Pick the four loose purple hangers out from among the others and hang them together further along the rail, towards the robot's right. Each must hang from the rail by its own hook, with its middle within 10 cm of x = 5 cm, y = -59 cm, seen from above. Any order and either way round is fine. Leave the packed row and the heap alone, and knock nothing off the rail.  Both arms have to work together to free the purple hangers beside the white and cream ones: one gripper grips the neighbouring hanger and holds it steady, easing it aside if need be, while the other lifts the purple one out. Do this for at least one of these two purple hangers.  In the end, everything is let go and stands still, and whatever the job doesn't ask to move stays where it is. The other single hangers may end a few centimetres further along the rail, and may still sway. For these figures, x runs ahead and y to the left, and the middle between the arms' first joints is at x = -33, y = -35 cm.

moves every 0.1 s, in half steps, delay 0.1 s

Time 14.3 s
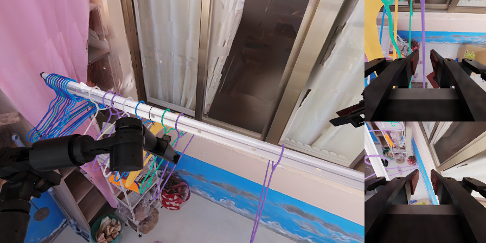C543 R614607367486584553572472563028e676587342 L488663374520588543590500456027e394609328

L500500500500500500472
L500500500500500500483
hold
L500500500500500500495
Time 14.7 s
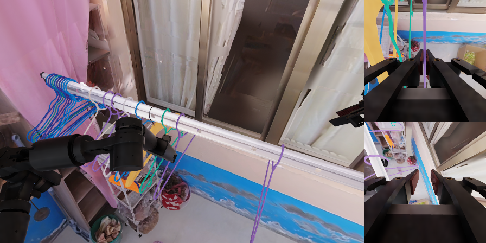C543 R614607367486584553572472563028e676587342 L488663374520588543590500456005e394608328

L500500500500500500495
L499488496
L499476492
L504468488
L506464487
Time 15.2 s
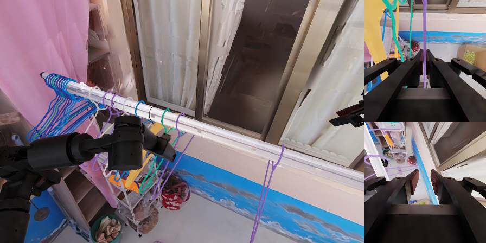C543 R614607367486584553572472563028e676587342 L488659373520588543590501456005e395607328

L503476492
L502492498
hold
hold
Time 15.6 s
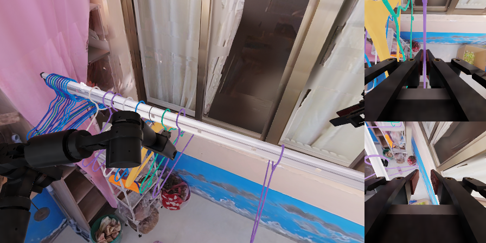C543 R614607367486584553572472563028e676587342 L488655372520588543590501456005e397604329

L522502491498502500495e516492502
L577506469494504499495e555472508
L642510440490508499495e608444508
L686512416490512501495e649418494
L700514402493508503495e674402469
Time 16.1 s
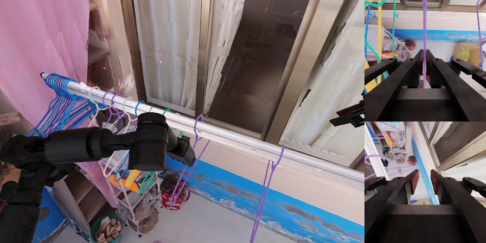C543 R614607367486584553572472563028e676587342 L509657363523590537589497454005e411597328

L690516403501502504495e683398440
L670516416508498503495e674410417
L639512438512496502495e649428407
L603504459514494500495e614448414
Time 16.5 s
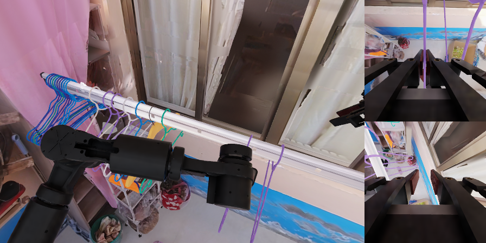C543 R614607367486584553572472563028e676587342 L546661344521590537589498454005e445578318

L564498479510496499495e567470441
L526498492e528488474
L504500499
hold
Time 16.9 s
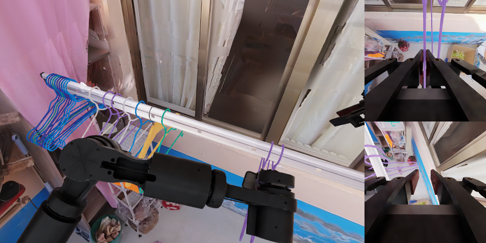C543 R614607367486584553572472563028e676587342 L557662340521588542590500456005e459572307

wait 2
L500500500500500500524
L500500500500500500524
L500500500500500500521
L500500500500500500505
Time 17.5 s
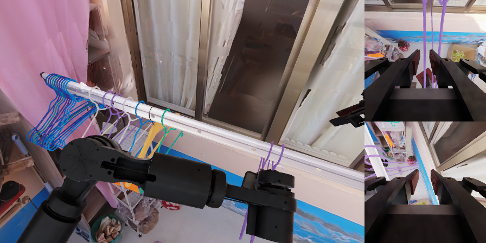C543 R614607367486584553572472563028e676587342 L557662340521588542590500456025e459572307

hold
hold
hold
L493478491
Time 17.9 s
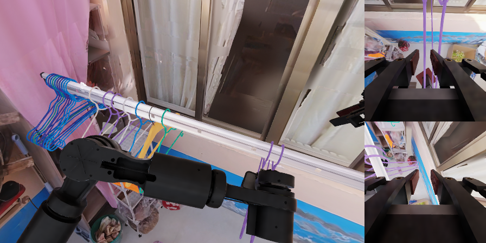C543 R614607367486584553572472563028e676587342 L557662340521588542590500456027e459572306

L487456480
L476442474
L470434471
L460428472
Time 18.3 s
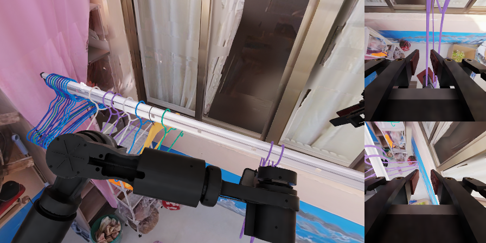C543 R614607367486584553572472563028e676587342 L553653337520588543590501457027e455567305

L450428470
L440426471
L431424472
L425426475
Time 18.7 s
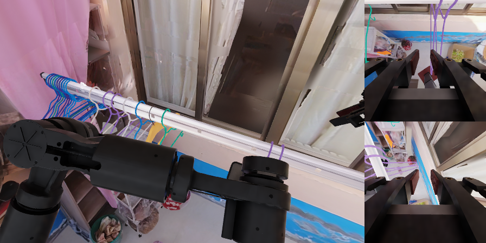C543 R614607367486584553572472563028e676587342 L542638330520588543590501457027e445559304

L421430476
L420436480
L424442483
L457466490
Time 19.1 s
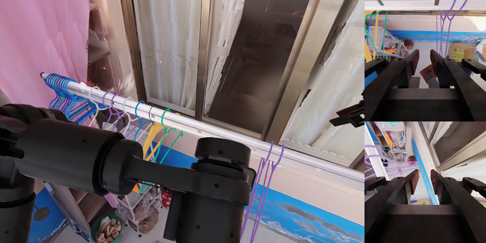C543 R614607367486584553572472563028e676587342 L525625326520588543590501457027e431553304

L488488498
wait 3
L500500502e495502503
L494498513496504497500e482510512
L490494529491506495500e462520525
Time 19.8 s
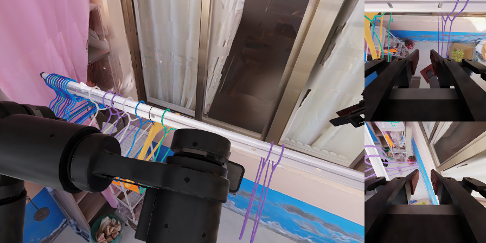C543 R614607367486584553572472563028e676587342 L521621325521588542590500456027e425552304

L481492544487506490500e446530535
L471492558488508488500e431542540
L459494575486508486500e417552542
L444496591484508484500e403562538
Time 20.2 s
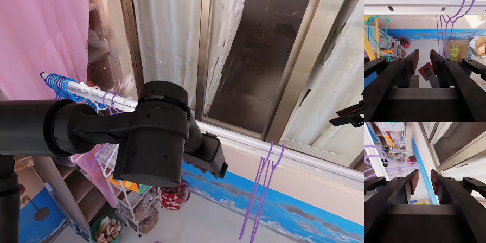C543 R614607367486584553572472563028e676587342 L516621335528590533586492450027e413559311

L426502602487506482500e394570533
L408510614489502480500e386578521
L389520619493500481500e381580509
L371530620497498481500e380582492
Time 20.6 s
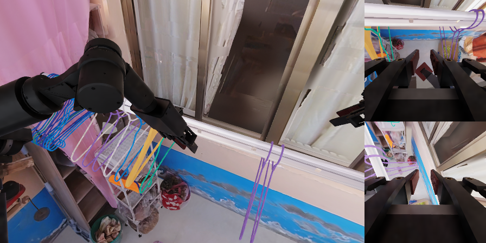C543 R614607367486584553572472563028e676587342 L501621356541588524580477445027e392573316

L353538616500496484500e380580478
L336546609502492486500e386574463
L326550598503490490500e394564450
L322552583507490493500e406556442
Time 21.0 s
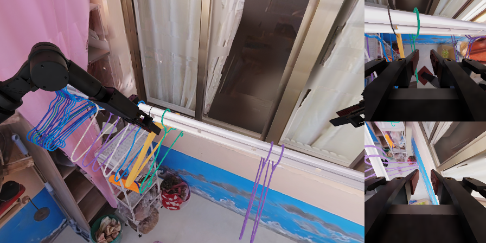C543 R614607367486584553572472563028e676587342 L471629379550583526577470444027e369588312

L327550565509490497500e416546437
L335548548508490501500e430534437
L352542533506490503500e444526441
L373534522506490503500e457518449
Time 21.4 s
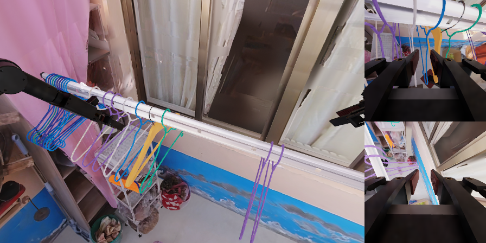C543 R614607367486584553572472563028e676587342 L437638392550580533580473446027e353597300

L407524513504492503500e469512461
L445514506e483506477
L477506503e493502491
L494502501
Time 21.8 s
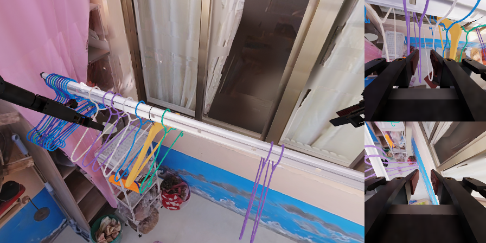C543 R614607367486584553572472563028e676587342 L421642395548580537582475449027e347599293

hold
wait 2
R498498502e501496496
R491492503501496496500e503486490
R481484503501490494500e505472482
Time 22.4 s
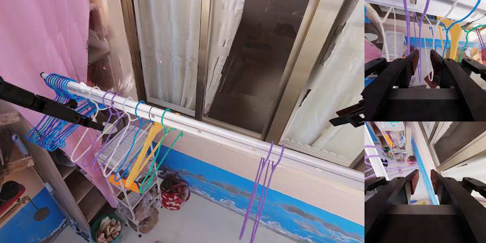C543 R613606368486584553572472564028e676586342 L421642395548580537582475449027e347599293

R469478505501486492500e504460476
R456472512503482492500e502448470
R441466516504478488500e495434465
R426464519506476487500e484422461
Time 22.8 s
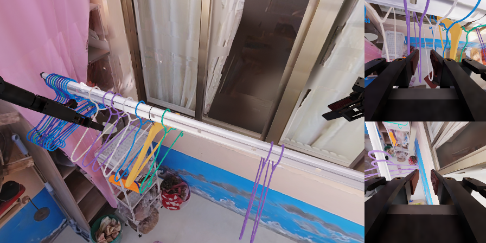C543 R605601370484584553561466572028e676577336 L421642395548580537582475449027e347599293

R409464527508472485500e470414459
R392464535511468483500e453408461
R372468542513466482500e433406464
R354478547513462480500e412408469
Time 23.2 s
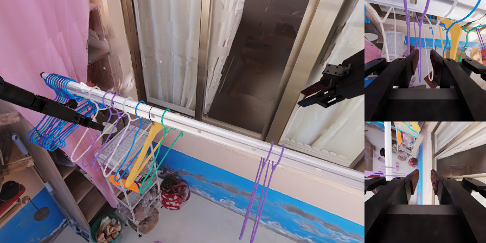C543 R584593376481582555538455581028e668559329 L421642395548580537582475449027e347599293

R337490551515458478500e390416476
R318504552520456477500e371426483
R303522548520454477500e354442488
R289544544522450475500e341458495
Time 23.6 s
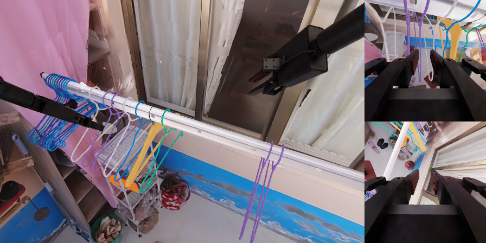C543 R547591386474578558501441580028e646544324 L421642395548580537582475449027e347599293

R285566535522448475500e336480500
R281588520522446475500e332502503
R281606504522444477500e334522504
R288622485519444479500e342538505
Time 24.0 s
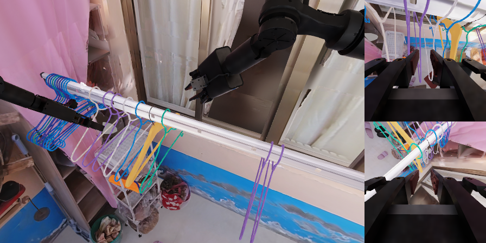C543 R501604392464573558459432561028e613540324 L421642395548580537582475449027e347599293

R304632469517446482500e352554502
R321636453516450486500e369562499
R341634440514454488500e381568497
R364626433512456490500e400568495
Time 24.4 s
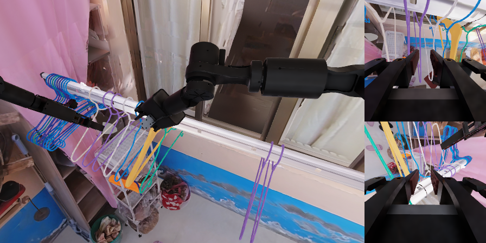C543 R461630384451571551432432529028e584551324 L421642395548580537582475449027e347599293

R391610433509464493500e420562492
R416594439507472495500e436554493
R440568453507478497500e456540494
R468540471502488498500e474524496
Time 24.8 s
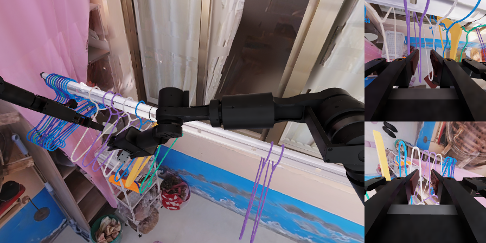C543 R440651371442570542425434506028e568562323 L421642395548580537582475449027e347599293

R488516488e490510499
R496504497
hold
hold
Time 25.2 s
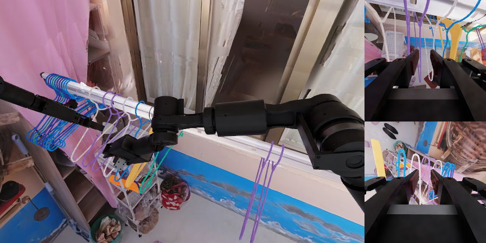C543 R437654369441570540424435503028e565566322 L421642395548580537582475449027e347599293

hold
R492526513e484518498
R474576539500504498500e453558493
R459608546500506498500e431592486
R461592529e444582486
R482546510e475540492
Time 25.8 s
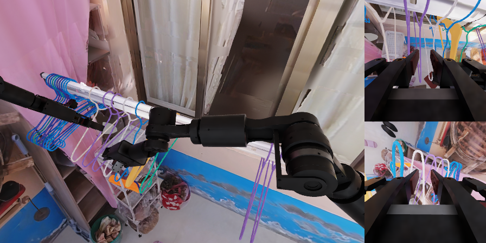C543 R431669376443571542424435505028e557576321 L421642395548580537582475449027e347599293

R496512501
hold
hold
hold
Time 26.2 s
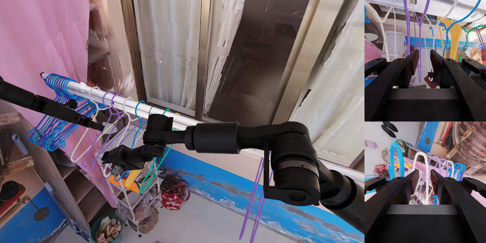C543 R429672376443571541424435505028e554581320 L421642395548580537582475449027e347599294

hold
L502506502502500502500e502498500
L506524511501496510500e509492509
L513546520498494516500e519482521
L516558527499494522500e526476528
L516562529502492525500e532470529
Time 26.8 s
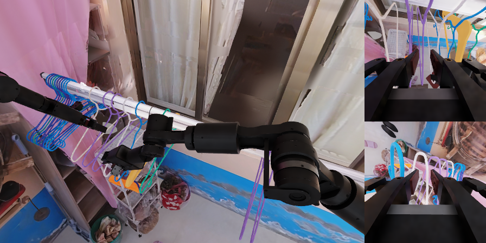C543 R429672376443571541424435505028e554581320 L421649398540583539586481453027e349597296

L514560526502494525500e532468527
L509548522503496523500e533470525
L506536517503496519500e525474520
L502520510504498513500e517482511
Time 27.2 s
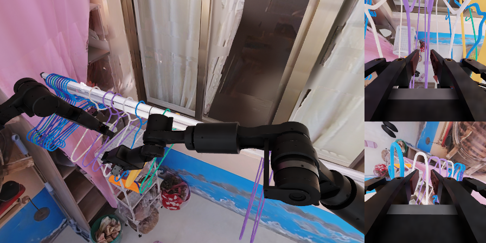C543 R429672376443571541424435505028e554581320 L424660403523588542590496457027e355591301

L501506504e506492503
hold
hold
hold
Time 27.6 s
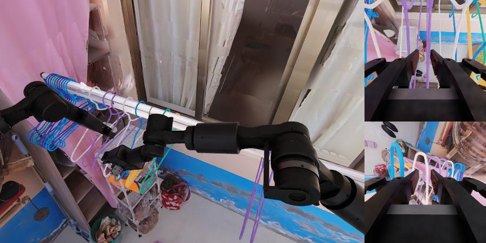C543 R429672376443571541424435505028e554581320 L424662404519588543591501458027e357589302

hold
R500500500500500500472 L502500500500500500473
R500500500500500500472 L500500500500500500473
R500500500500500500485 L500500500500500500483
R500500500500500502493
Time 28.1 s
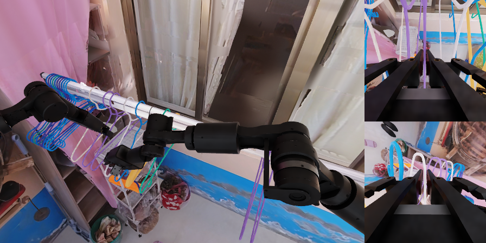C543 R429672376443570542424435504008e554581320 L424662404519588543591501458005e357589302

R500500500500500500493 L500500500498500500495
R500500500500500500493 L500500500500500500495
hold
hold
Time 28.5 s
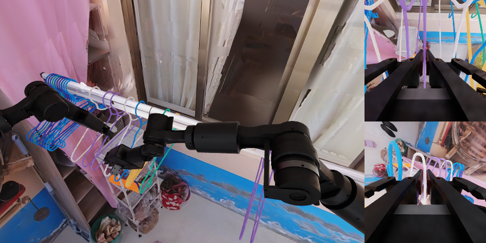C543 R429672376442570542424435504008e554580320 L424662404519588543591501457005e358589302

hold
hold
L497490491494500501495
L492480485489500504495
L489468480483500508495
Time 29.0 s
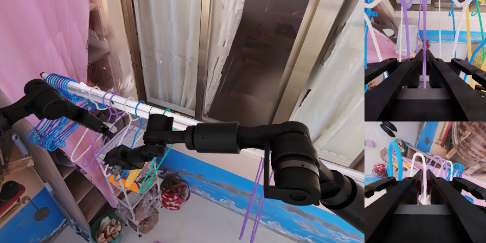C543 R429672376442570542424435504008e554580320 L423661403519589541590501457005e359588303

L490460474476502511495
L493450479474500512495
L496446483472500512495
L498444486474500512495
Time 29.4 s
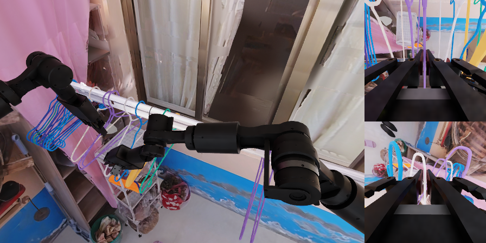C543 R429672376442570542424435504008e554580320 L421652398511596524590500456005e370582310

L498444488474498512495
L503456494485500506495
L506466501
L500474498
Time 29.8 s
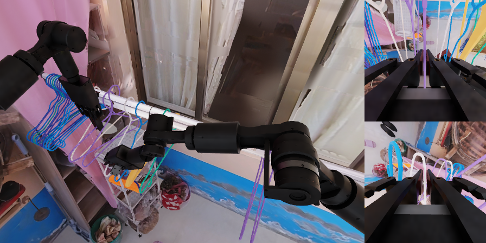C543 R429672376442570542424435504008e554580320 L420643396505599510590500456005e388576317

L499478496
L495482491
L494484487
L492484483
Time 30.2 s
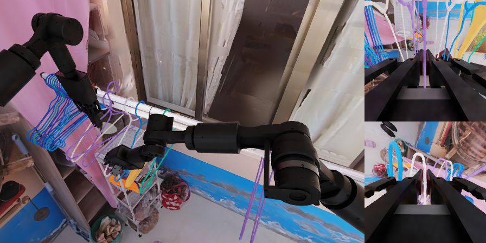C543 R429672376442570542424435504008e554580320 L420638394505599510590499456005e388575316

L489484480
L492490487
L490486482
L486480472
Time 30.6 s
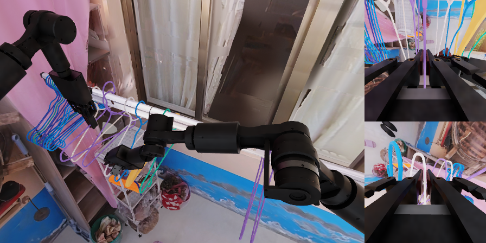C543 R429672376442570542424435504008e554580320 L418636391505599509590500456005e384574314

L480470461
L476464454
L473458448
L472452441
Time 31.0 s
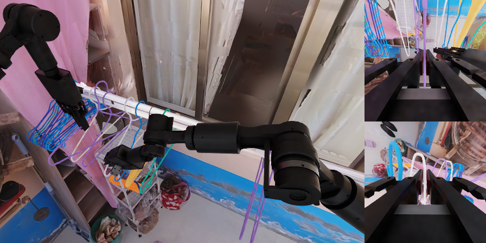C543 R429672376442570542424435504008e554580320 L413630382505599509590500456005e378572309

L467446434
L464442428
L462440426
L463440424
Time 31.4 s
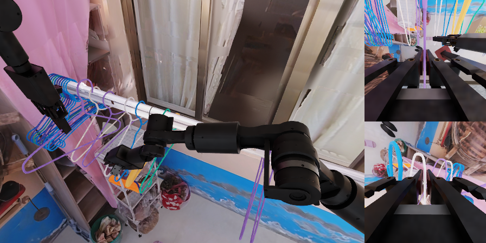C543 R429672376442570542424435504008e554580320 L406619368504599509590500457005e369570302

L466444428
L469446435
L475458450
L482468461
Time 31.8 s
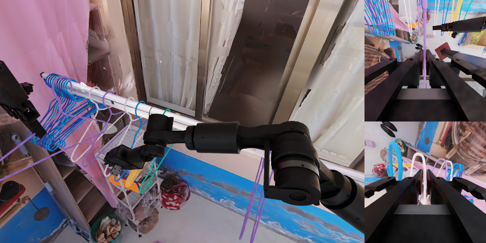C543 R429672376442570542424435504008e554580320 L399608353504599509590500457005e364569295

L488478474
L492484483
L495492491
hold
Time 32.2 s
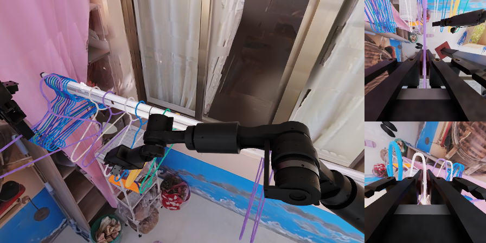C543 R429672376442570542424435504008e554580320 L397603348504599510590500456005e362568293

hold
hold
R500500500500500500520
R500500500500500500520
R500500500500500500518
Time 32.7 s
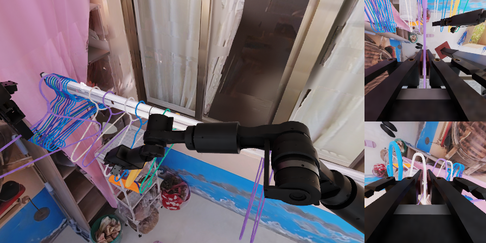C543 R429672376442570542424435504016e554580320 L397603348504599510590500456005e362568293

R500500500500500500505
hold
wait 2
R511486492
R523472481
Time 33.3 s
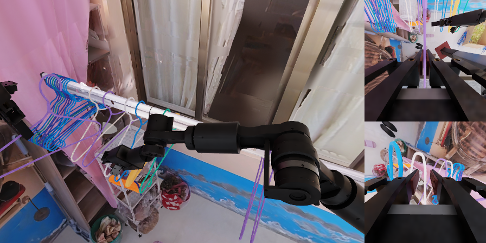C543 R430672376442570542424435505026e555579320 L397603348504599510590500457005e362568293

R536448475
R543432468e547424497
R543416470e556426504
R541408470
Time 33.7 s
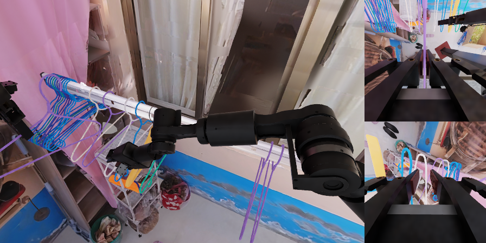C543 R437662371443571542424435505026e561566318 L397603348504599510590500457005e362568293

R532422476
R523436483
R511464492
R502488498e509498509
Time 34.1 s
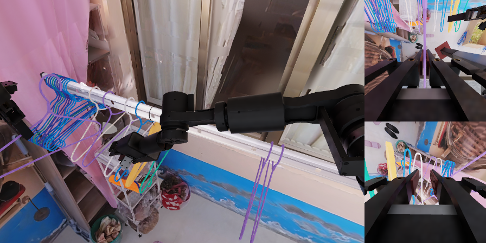C543 R443647367442570542424435505026e570556316 L397603348504599510590500457005e362568293

Re502504510
hold
hold
R505494505500502500500e502496498
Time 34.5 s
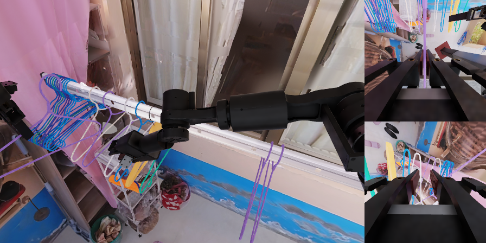C543 R444646366442570542424435504026e571555317 L397603348504599510590500457005e362568293

R522476515498508502500e516488500
R546454531495518503500e534474505
R570430543493526505500e553464508
R595410553491532507500e572454507
R618396552487538508500e590450505
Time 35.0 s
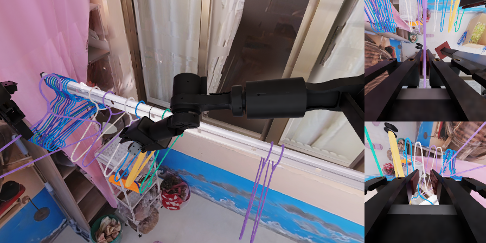C543 R456636373448571547428434520026e580549318 L397603348504599510590500457005e362568293

R640388549484544510500e608450506
R661382544484548514500e624452506
R679384533483550518500e641460505
R691392518481552519500e651472504
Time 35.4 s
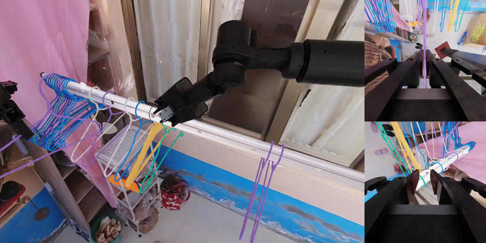C543 R487614383459573554446433550026e602540319 L397603348504599510590500457005e362568293

R700402503481554521500e657488505
R705420492478554523500e659506507
R705438482480550523500e656524509
R702454473480550523500e652542514
